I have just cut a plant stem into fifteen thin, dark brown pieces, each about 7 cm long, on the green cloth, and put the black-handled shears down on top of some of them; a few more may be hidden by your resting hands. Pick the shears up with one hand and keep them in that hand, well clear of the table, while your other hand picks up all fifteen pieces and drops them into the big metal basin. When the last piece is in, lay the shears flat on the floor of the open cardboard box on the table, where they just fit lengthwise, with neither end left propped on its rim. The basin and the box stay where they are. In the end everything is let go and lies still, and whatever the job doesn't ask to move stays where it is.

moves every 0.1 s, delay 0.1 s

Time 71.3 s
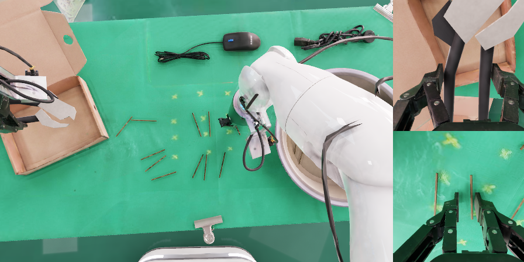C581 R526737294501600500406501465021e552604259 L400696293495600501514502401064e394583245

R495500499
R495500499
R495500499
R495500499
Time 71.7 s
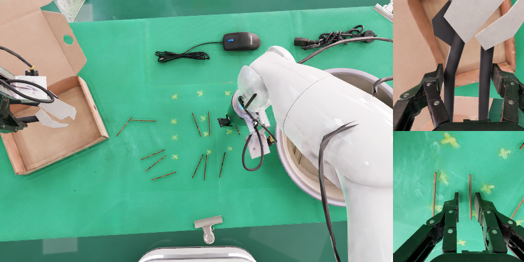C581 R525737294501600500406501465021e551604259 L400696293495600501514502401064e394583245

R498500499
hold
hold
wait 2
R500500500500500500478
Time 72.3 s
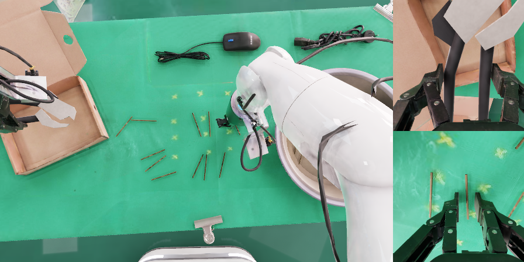C581 R525737293500600499406500465021e551604259 L400696293495600501514502401064e394583245

R500500500500500500478
R500500500500500500489
hold
hold
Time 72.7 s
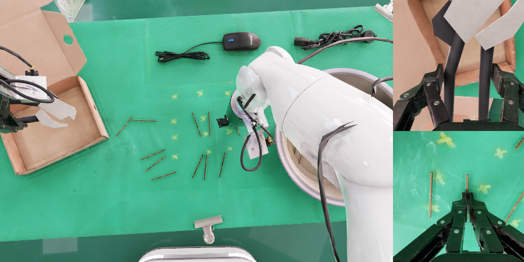C581 R525737293500600499406500465003e552603259 L400696293495600501514502401064e394583245

hold
R502492499
R505483499501499500498
R516463502502497499498
R525448503502495498498
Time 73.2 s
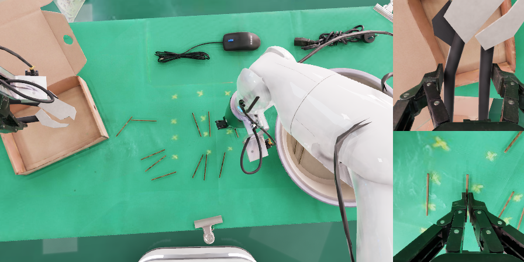C581 R525730291499600499407499463003e558597260 L400696293495600501514502401064e394583245

R532441504503495498498
R536440502503495498498
R543454500503495498498
R545467498503496499498
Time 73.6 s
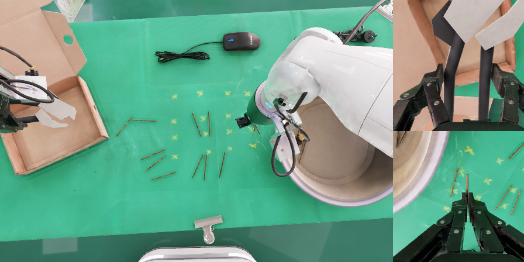C581 R537708291501600502411502455003e574582259 L400696293495600501514502401064e394583245

R556486493502496499498
R566498492502495499498
R564515491501496499498
R556526492501497499498
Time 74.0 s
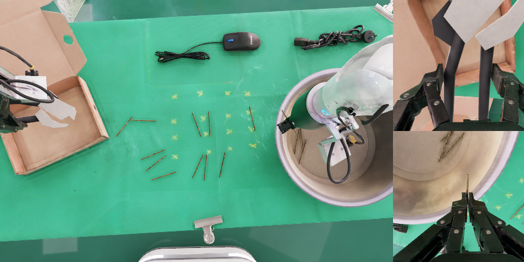C581 R559706288501600505415503447003e590579252 L400696293495600501514502401064e394583245

R539525492500498499498
R526519494499499499498
R511509499
R505503499
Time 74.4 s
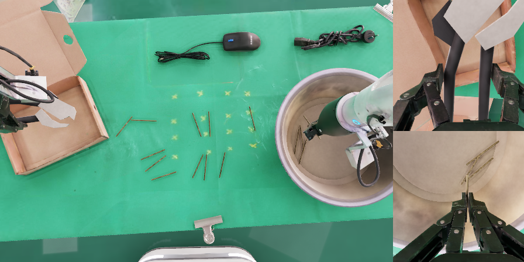C581 R570714286502600505417504445003e596582247 L400696293495600501514502401064e394583245

hold
hold
hold
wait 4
R495494503500499500525
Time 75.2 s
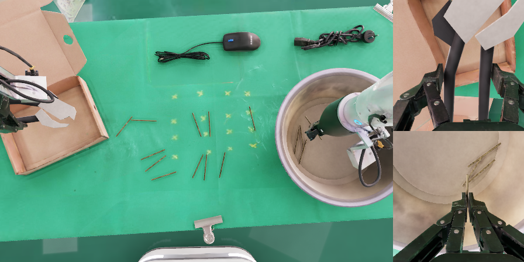C581 R571714286502600505417504445003e596582247 L400696293495600501514502401064e394583245

R489489506500498500525
R473479515500496500518
R461472521500494500505
R447478527500493500500
